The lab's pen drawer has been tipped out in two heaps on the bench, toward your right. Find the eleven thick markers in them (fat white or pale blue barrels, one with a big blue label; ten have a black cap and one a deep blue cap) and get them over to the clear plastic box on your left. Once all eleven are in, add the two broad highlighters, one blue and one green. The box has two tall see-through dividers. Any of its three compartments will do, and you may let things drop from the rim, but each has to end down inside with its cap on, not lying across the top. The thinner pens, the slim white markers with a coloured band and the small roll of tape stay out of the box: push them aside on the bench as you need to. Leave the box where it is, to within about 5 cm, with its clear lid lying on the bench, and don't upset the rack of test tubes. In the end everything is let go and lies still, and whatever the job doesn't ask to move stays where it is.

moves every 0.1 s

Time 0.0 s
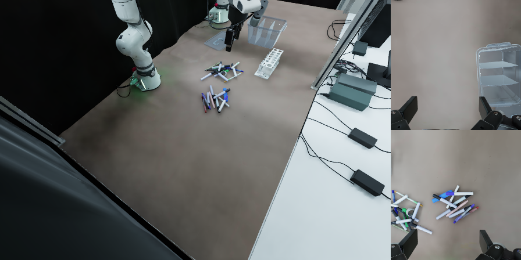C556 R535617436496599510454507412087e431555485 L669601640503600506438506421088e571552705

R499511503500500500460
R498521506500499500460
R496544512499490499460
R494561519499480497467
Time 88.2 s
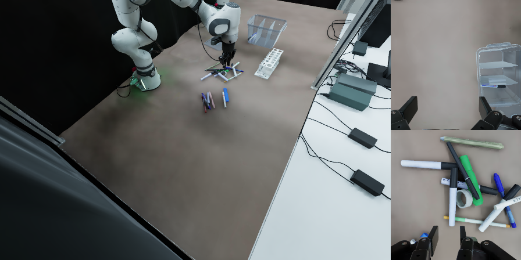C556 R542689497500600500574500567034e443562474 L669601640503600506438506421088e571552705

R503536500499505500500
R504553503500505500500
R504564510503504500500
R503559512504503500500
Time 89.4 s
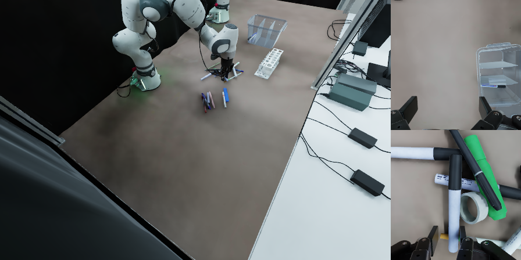C556 R541714496498600500576501566034e456573466 L669601640503600506438506421088e571552705

R503499505500503498500
R502500504
R501500503
hold
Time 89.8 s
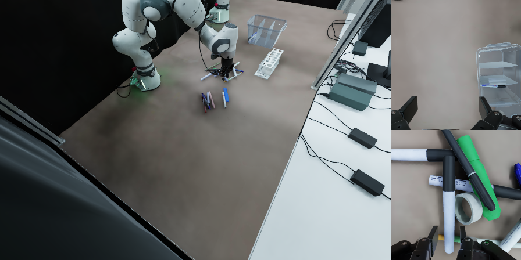C556 R542714497500600500577500564034e456573466 L669601640503600506438506421088e571552705

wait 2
R498499499
R498499499
R498499499
R498499499
R498499499
R498499499
R498499499500499500465
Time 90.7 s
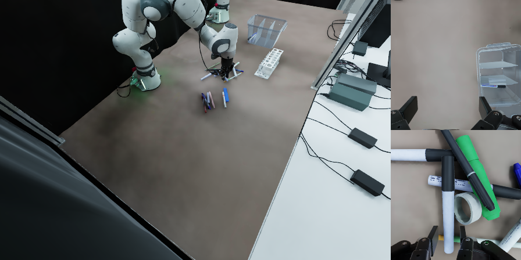C556 R542714497500600500577500564033e456573467 L669601640503600506438506421088e571552705

R498499499500500500465
R499499499500500500468
R499498499500500500485
R499489499500500500485
R499480499500500500485
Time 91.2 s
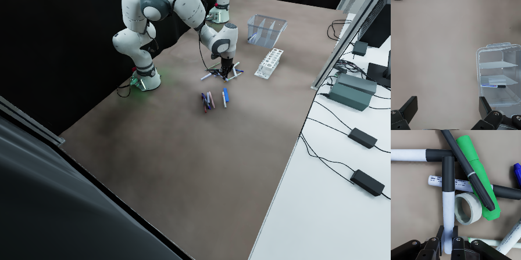C556 R542713497500600500577500564015e455572467 L669601640503600506438506421088e571552705

R500462502
R500447505
R507433522502505500490
R514425536503510498490
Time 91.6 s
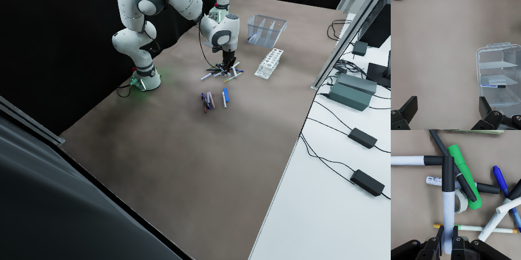C556 R545700500503600501579497561015e450567470 L669601640503600506438506421088e571552705

R522426552504515496490
R529429561506520495490
R534435567508524495490
R538439572511527495490
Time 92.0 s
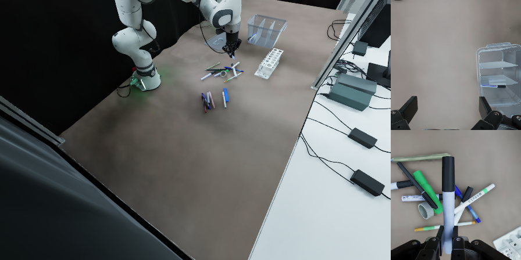C556 R554680517512599504588487545015e446562479 L669601640503600506438506421088e571552705

R542447577513529495490
R545453580515531495490
R547462583517532495490
R551470585520532495490
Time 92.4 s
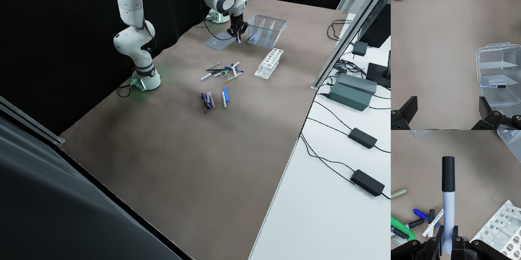C556 R566666540524597509596475514015e449562487 L669601640503600506438506421088e571552705

R554481588522532495490
R557491590523531496490
R559501590523529497490
R562508590522528498490
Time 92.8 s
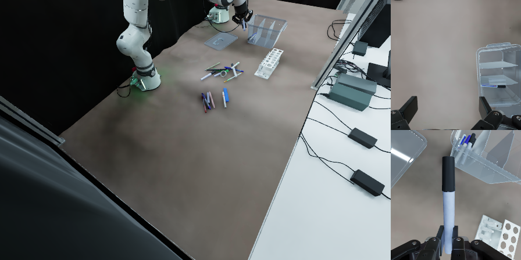C556 R578659565536591519592468477015e457567495 L669601640503600506438506421088e571552705

R563512590522526499490
R565513590521525499490
R566518589519522499490
R566523588517520499490
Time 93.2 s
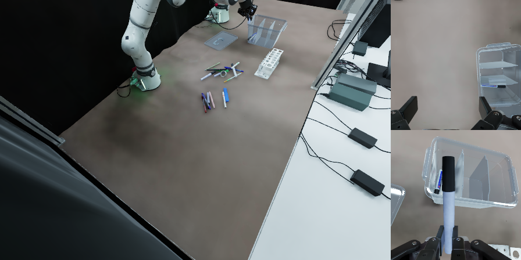C556 R592660591545585526582473449015e469579507 L669601640503600506438506421088e571552705

R562533580514516499490
R559541572511512500490
R548540552506508500490
R540536535503505501490
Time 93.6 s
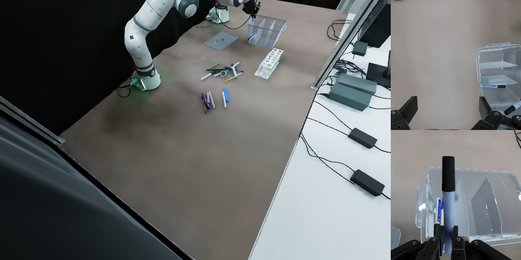C556 R604667611548582531576478439014e478597521 L669601640503600506438506421088e571552705

R529525517501504501490
R521516506
R514511501
R509509499
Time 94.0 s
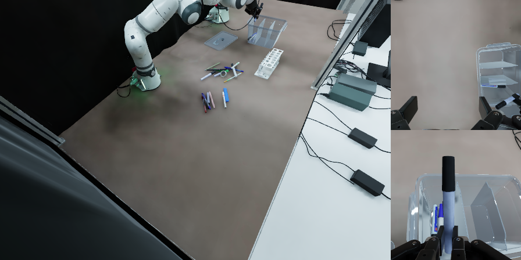C556 R609669614549581531574479436014e480607526 L669601640503600506438506421088e571552705

R506511500
R504513501
R505511502
R507505502
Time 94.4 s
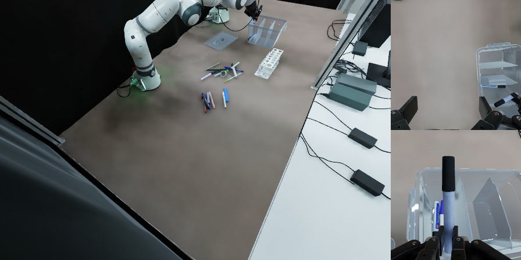C556 R608674615548583529575480437014e481609527 L669601640503600506438506421088e571552705

R508497500
R507492498
R504491498
R500493499
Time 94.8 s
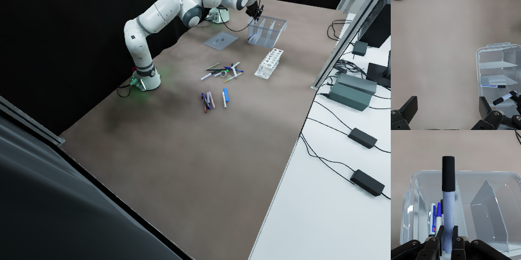C556 R611673614549582529574479436014e481611527 L669601640503600506438506421088e571552705

R498497500
R496500500
R496500500
R497500499
R497500499
R497500499
R497500499
R497500499
R497500499
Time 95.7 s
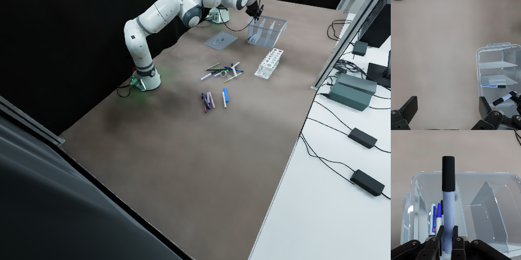C556 R610673615549582529574479436014e481611528 L669601640503600506438506421088e571552705

R498499499
R498498499
R499498498
R500499498
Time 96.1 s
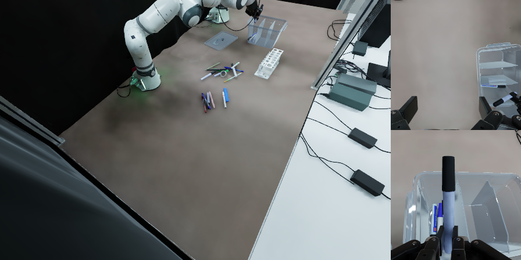C556 R610672615549582529574478437014e481611527 L669601640503600506438506421088e571552705

R501500498
R501501498
hold
hold
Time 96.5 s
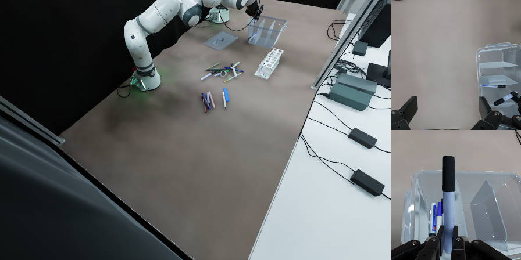C556 R610672614549582529574479437014e481610527 L669601640503600506438506421088e571552705

hold
hold
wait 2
R500500502501500500520
R500499502501500500520
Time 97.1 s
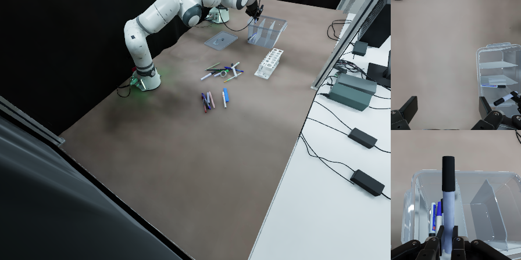C556 R610672614549582529574479437019e481610527 L669601640503600506438506421088e571552705

R493498494501500500520
R486496487501500500509
R470492469500501502500
R455488452499502504500
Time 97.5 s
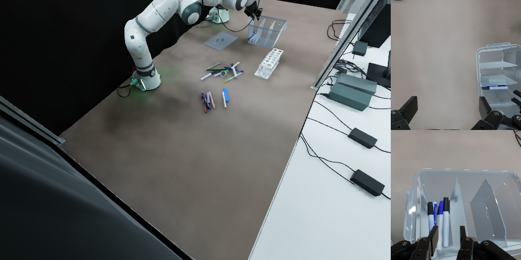C556 R608671611549582531574479437034e480603523 L669601640503600506438506421088e571552705

R440486436497502507500
R427486427496503509500
R419490423495504512500
R416494422495504512500
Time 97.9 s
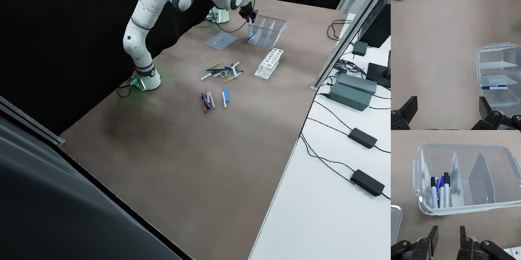C556 R592667592543586527574483435034e471582509 L669601640503600506438506421088e571552705

R416499424495505513500
R419502425495504512500
R422504426495504512500
R424503427494504512500
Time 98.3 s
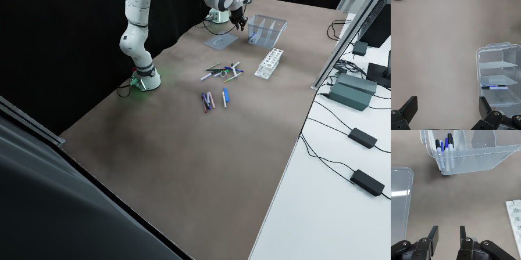C556 R569669570532592521572491432034e455566500 L669601640503600506438506421088e571552705

R426502428493504512500
R428499429493504512500
R430497430493505511500
R431496430493505511500
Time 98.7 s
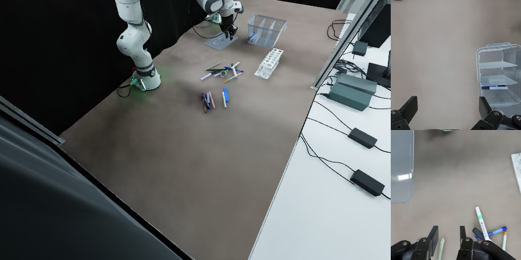C556 R548672549519597515569497428034e438556499 L669601640503600506438506421088e571552705

R433495431492505510500
R434495432492504509500
R436499434493504507500
R437503434493503506500
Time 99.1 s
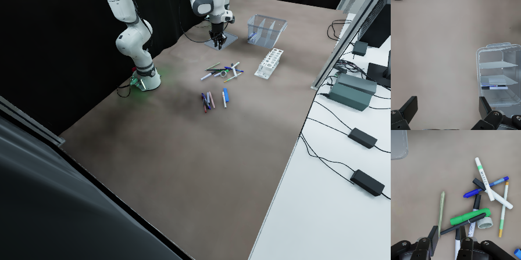C556 R527675528507600506565500424034e421552505 L669601640503600506438506421088e571552705

R440513437494503505500
R443521440495502505500
R452529451497501504500
R462534460498501502500
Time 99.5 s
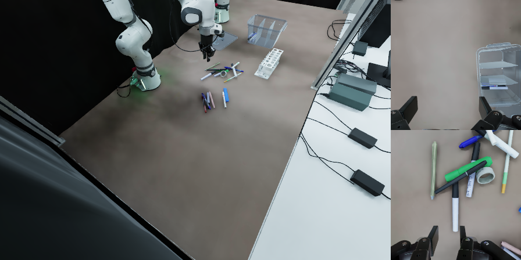C556 R508685508499600500562501422034e411551508 L669601640503600506438506421088e571552705

R479528475
R491520486
R503508496501497497500
R510500502502497497500
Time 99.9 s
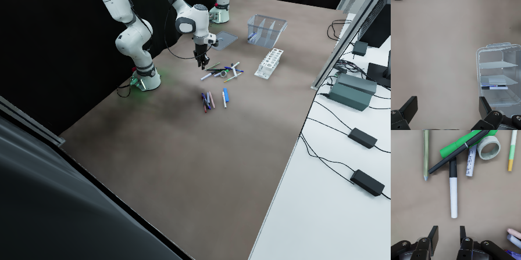C556 R500692502498600498561500421034e410551508 L669601640503600506438506421088e571552705

R514496505502497498500
R515495506502497498500
R515495506502497498500
R515495506502497498500
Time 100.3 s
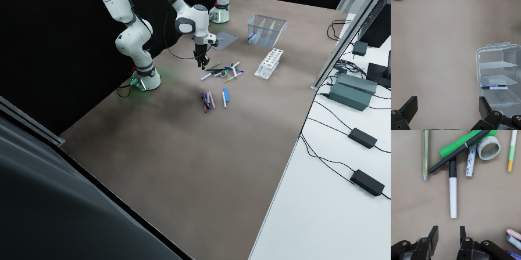C556 R501692502499600498562499421034e410551508 L669601640503600506438506421088e571552705

R514495506502498498500
R511497506
R507499505
R503502504
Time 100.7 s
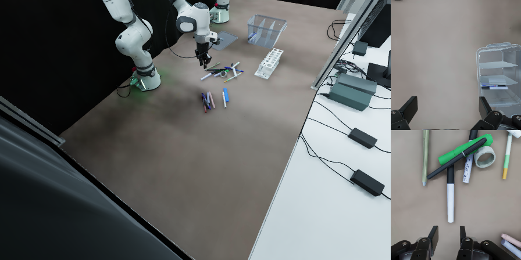C556 R504691502501600499563499422034e411551508 L669601640503600506438506421088e571552705

R501503503
R500503502
R500501502
hold
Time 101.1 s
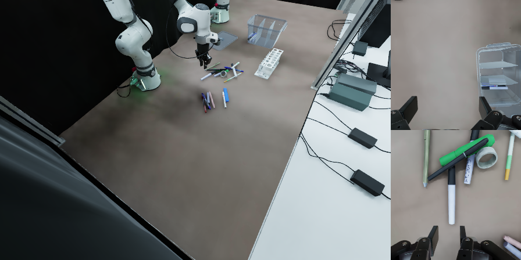C556 R504692503500600500563500422034e412551507 L669601640503600506438506421088e571552705

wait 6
R499499499
R499499499
R499517498
R500536498
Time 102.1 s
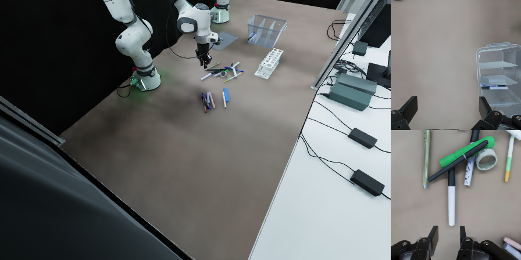C556 R505692503501600500563499422034e414551506 L669601640503600506438506421088e571552705

R499554498
R498567499
R498563501501500503500
R499555504503501503500
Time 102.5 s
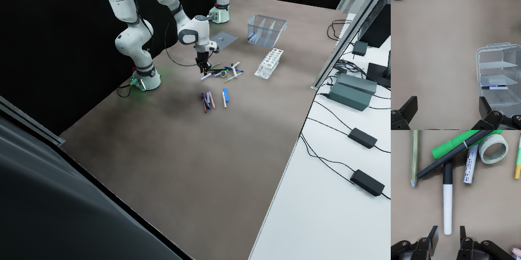C556 R504707502501600498563498423034e428553498 L669601640503600506438506421088e571552705

R499540504503501502500
R500527501
R501515501
R502507502
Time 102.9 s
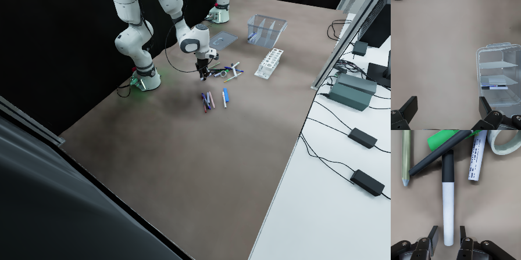C556 R503716502500600501562501422034e438556491 L669601640503600506438506421088e571552705

R502503503
R502502503
R501502503
R501502502
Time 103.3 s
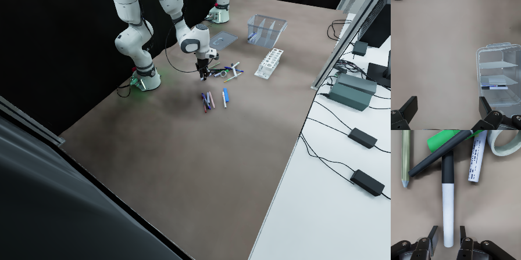C556 R503716502500600501562500422034e439556491 L669601640503600506438506421088e571552705

R501502502
R501502502
R500502502
R500502501
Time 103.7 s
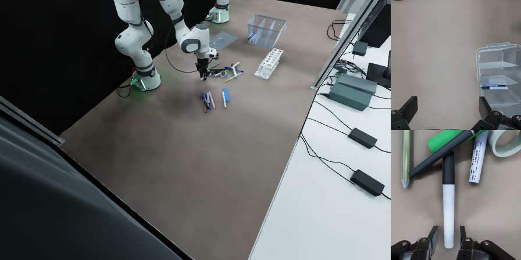C556 R504716503500600500563500422034e439557490 L669601640503600506438506421088e571552705

hold
hold
hold
hold
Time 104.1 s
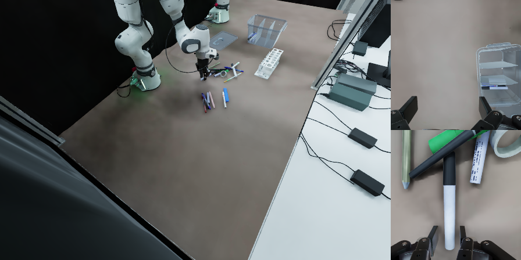C556 R504716503500600500563500422034e440557490 L669601640503600506438506421088e571552705

hold
R500499499500500500465
R500499499500500500465
R500499499500500500468
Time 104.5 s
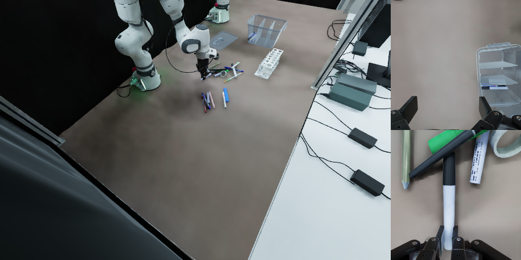C556 R504716503500600500563500422015e440557490 L669601640503600506438506421088e571552705

R500499499500500500485
R500494499497500503485
R500488499494500507485
R499480499489500513490
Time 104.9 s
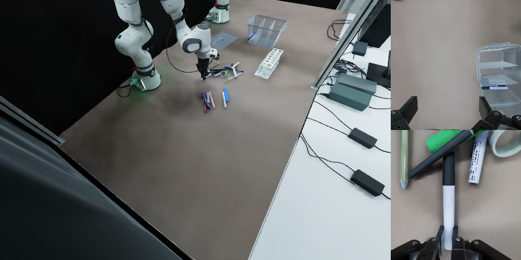C556 R504716502496600498563501422014e440557490 L669601640503600506438506421088e571552705

R499473501486500517490
R499467503483500519490
R499463503481499520490
R499465502482499519490
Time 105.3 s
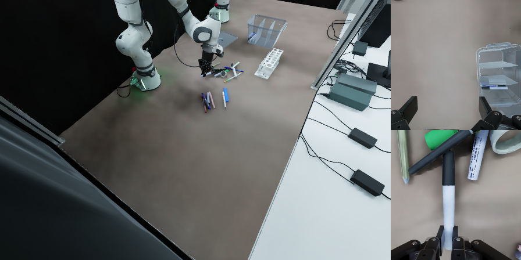C556 R504708502477596483563501422015e440557493 L669601640503600506438506421088e571552705

R499468502483499518490
R498473502488500514490
R497477502492500511490
R496475502496500507490
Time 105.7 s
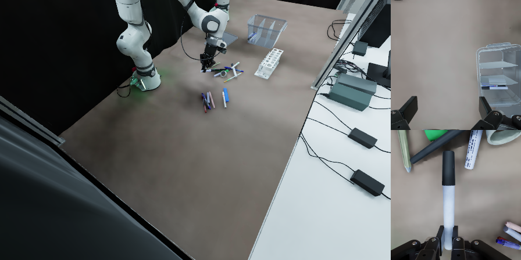C556 R504699501465589471563499422015e442557495 L669601640503600506438506421088e571552705

R494469501498500504490
R494474503
R492479505
R491483506
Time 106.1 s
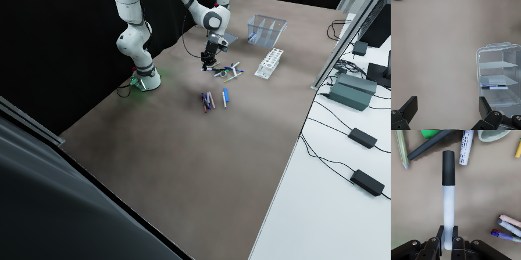C556 R505695500464588469562498422015e441557495 L669601640503600506438506421088e571552705

R490486507
R489488507502499502490
R489488507502499502490
R491489506
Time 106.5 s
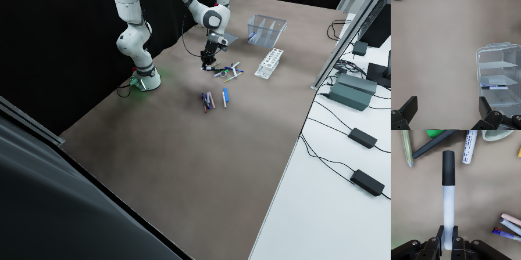C556 R504693501463588470563499422015e440557496 L669601640503600506438506421088e571552705

R493492503
R494496500
R495500499
R497503499
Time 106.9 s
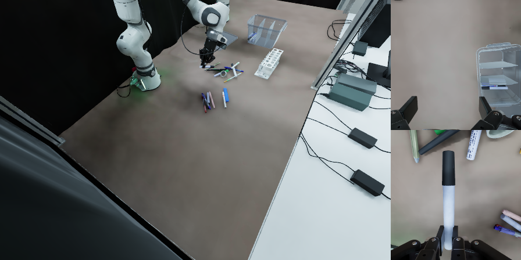C556 R502691502463588470563500422015e437556497 L669601640503600506438506421088e571552705

R499503500
R502503500
R503502501
R503502501
R503502501
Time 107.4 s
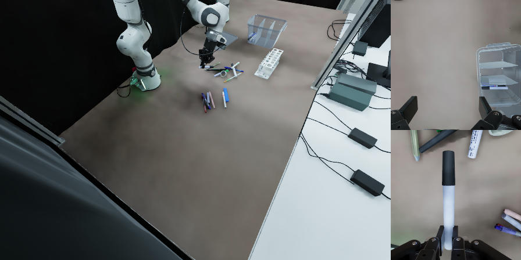C556 R502691502463588470563500423015e437555497 L669601640503600506438506421088e571552705

R503502501
R502502500
R502502500
R501502500
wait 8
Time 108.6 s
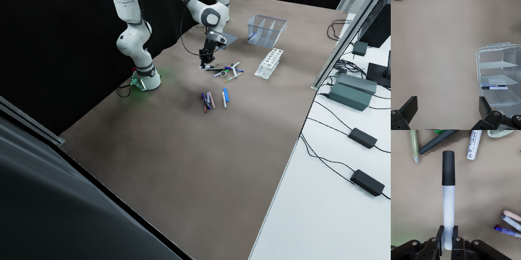C556 R502692502463588470563500422015e437556497 L669601640503600506438506421088e571552705

hold
hold
hold
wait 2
R505490504
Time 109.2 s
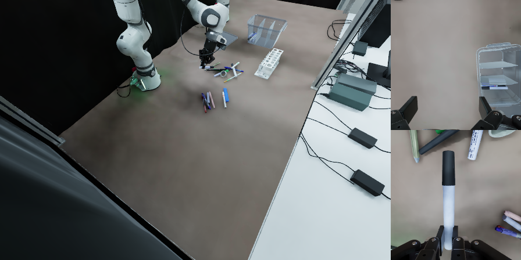C556 R502692502463588470563500422015e437556497 L669601640503600506438506421088e571552705

R508481507501500499490
R520465521503499497490
R528450533505498495490
R538439546507496492490
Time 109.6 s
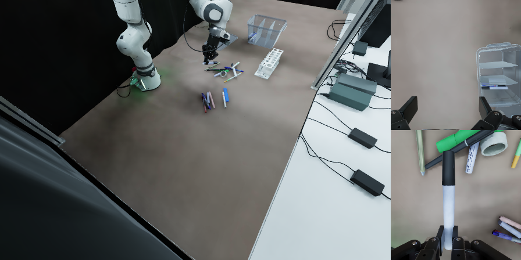C556 R510685508467591475562502422015e437556498 L669601640503600506438506421088e571552705

R544434554508495489490
R548440560509494487490
R551449563510494486490
R554462566511494485490
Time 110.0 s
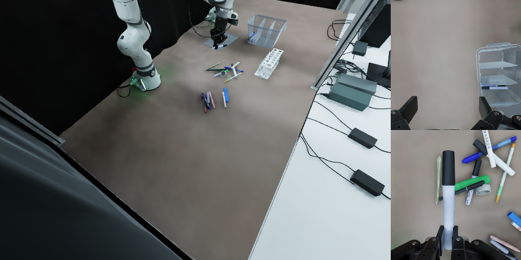C556 R527669525481597484566500425015e435555500 L669601640503600506438506421088e571552705

R558473569512493484490
R562485572513493484490
R564494575514493484490
R567500576514494484490
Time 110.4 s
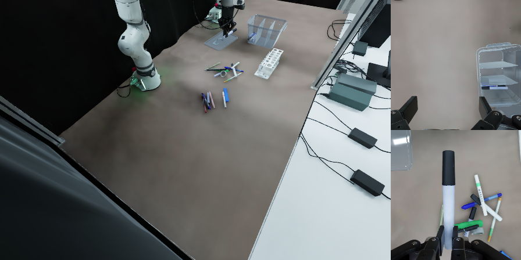C556 R545663546501600497571497430015e440557501 L669601640503600506438506421088e571552705

R569502575514495483490
R571503574512495482490
R572502574511495481490
R572502575510495481490
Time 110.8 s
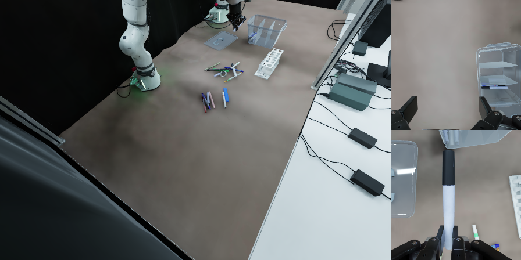C556 R565663567520597512574493433015e453564501 L669601640503600506438506421088e571552705

R572501575509495481490
R573501575508495482490
R573500576508496482490
R573505578507496483490
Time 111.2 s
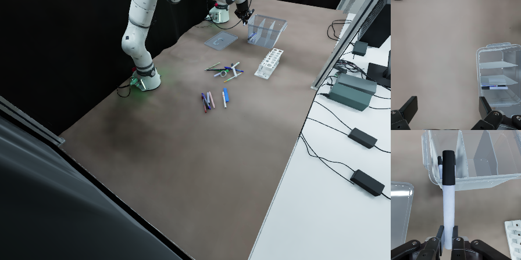C556 R584664587536590523576486436015e466576507 L669601640503600506438506421088e571552705

R573510579507497484490
R566519574505498487490
R561525568504499490490
R548521552502500493490
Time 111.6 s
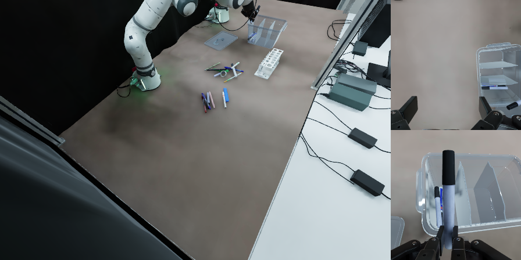C556 R601671607544585530576483437015e477594518 L669601640503600506438506421088e571552705

R537515538500500494490
R525504522499500496490
R516494512498499496490
R510488506497499496490
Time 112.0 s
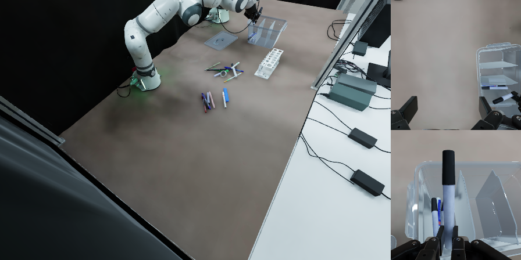C556 R607676613546583531575483436015e481608525 L669601640503600506438506421088e571552705

R505487505497499497490
R502489505497499497490
R500491506497498498490
R499494506498499498490
